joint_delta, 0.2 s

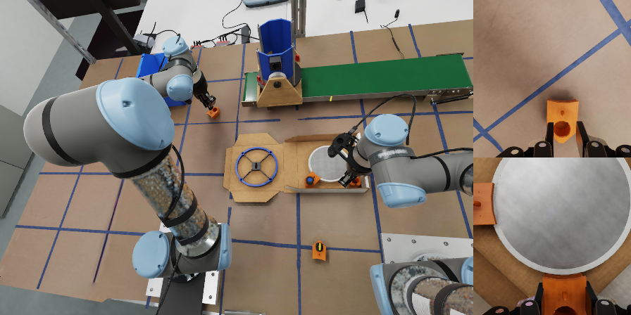R joints 100 -96 144 -140 -87 -36, 295 -175 37, 3 2 -100, 73 -68 1, 39. L joints -79 -112 -105 -52 90 228, 594 358 73, 0 0 -100, 59 81 0, 25. Camera -2 2 859, 40 24 -89, 9 -97 -22

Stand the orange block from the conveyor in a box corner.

R502510500491501503461 L500500500500500500499
